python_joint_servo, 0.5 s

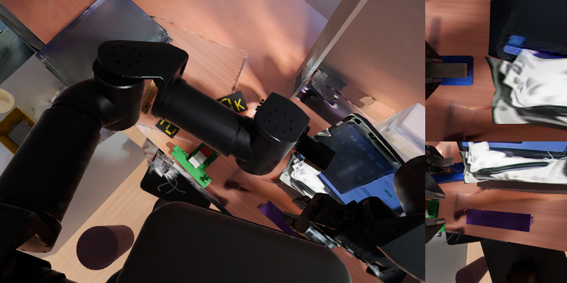R joints -85 -60 91 -148 48 -67 51, 191 -134 236, 8 22 -97, -94 35 0, 24. L joints -66 8 -99 -104 1 81 -61, 341 -51 93, 0 -1 -100, -95 30 0, 16. Camera 154 28 853, 19 6 -98, 31 -95 0
right.servo_j([-1.479, -1.056, 1.586, -2.577, 0.830, -1.177, 0.886])
right.gripper.move(0.024)
left.servo_j([-1.147, 0.136, -1.721, -1.811, 0.021, 1.405, -1.068])
left.gripper.move(0.016)

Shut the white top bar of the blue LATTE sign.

left.servo_j([-1.090, 0.076, -1.660, -1.759, 0.020, 1.561, -1.041])
left.gripper.move(0.002)
